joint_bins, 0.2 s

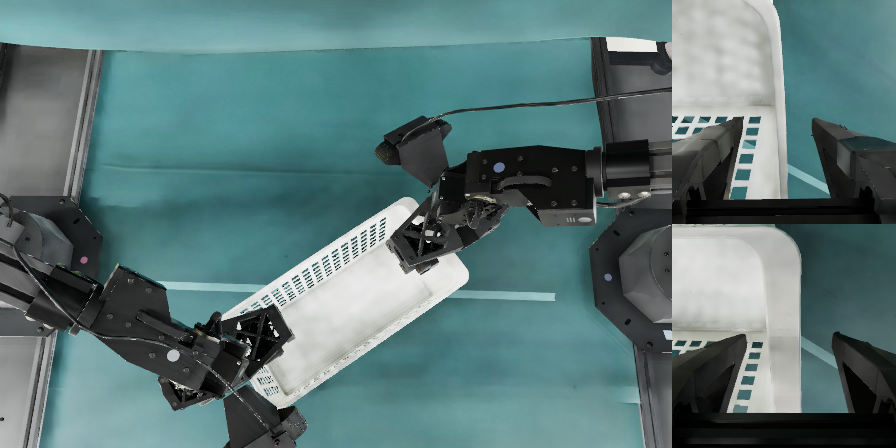R joints -6 1 27 4 58 49, 25 -121 107, -5 7 -100, 54 -84 -9, 55. L joints -24 7 22 5 61 31, -125 125 98, 6 -4 -100, -55 83 -6, 44. Camera -160 3 805, 29 1 -96, 2 -100 -1

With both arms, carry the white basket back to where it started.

126 120 119 128 146 128 253 126 119 119 127 145 128 254
